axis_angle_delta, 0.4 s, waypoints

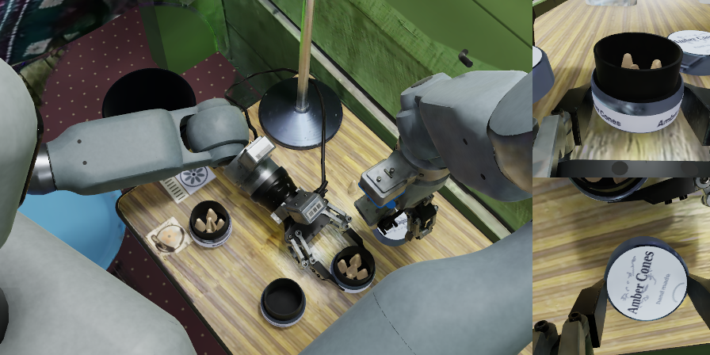R 454 -186 33, 0 0 -100, 37 93 0, 60. L 359 -171 14, -16 -95 -27, -98 17 -1, 62. Camera 22 -237 960, 37 25 -89, 55 -83 0

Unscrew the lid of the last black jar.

right position: 0.0 0.1 -1.4; rotation: -0.03 0.00 -1.00 6.0; gripper: 5.3
left position: 0.0 0.0 0.0; gripper: 5.5
